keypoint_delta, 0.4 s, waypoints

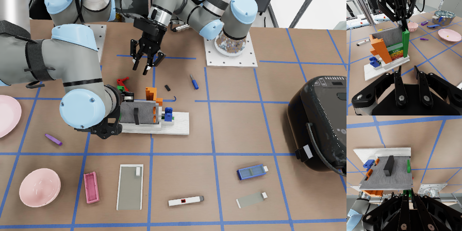R -143 619 405, 1 77 64, -100 0 1, 9. L -80 658 542, -35 69 -64, -88 0 48, 41. Camera 823, 6 88 47, 100 -7 0

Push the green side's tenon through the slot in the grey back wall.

R500500499514500499486500500 L500500500496500502504500498
